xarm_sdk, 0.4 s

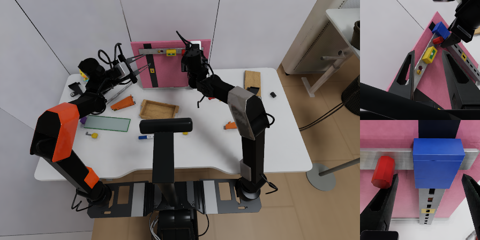R 485 -113 239, 96 -4 -27, -4 -100 1, 74. L 381 74 325, 46 -88 12, -62 -42 -66, 33. Camera -147 -32 806, 49 -1 -87, -5 -100 -1
right.set_servo_cartesian([484.9, -112.6, 238.7, 177.0, -74.2, 0.6])
right.set_gripper_position(615)
left.set_servo_cartesian([380.9, 73.8, 325.4, -80.0, -47.6, -159.6])
left.set_gripper_position(271)

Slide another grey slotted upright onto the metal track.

right.set_servo_cartesian([452.4, -111.5, 250.8, 177.6, -74.9, 0.1])
right.set_gripper_position(622)
left.set_servo_cartesian([380.9, 73.8, 325.5, -79.9, -47.6, -159.7])
left.set_gripper_position(279)
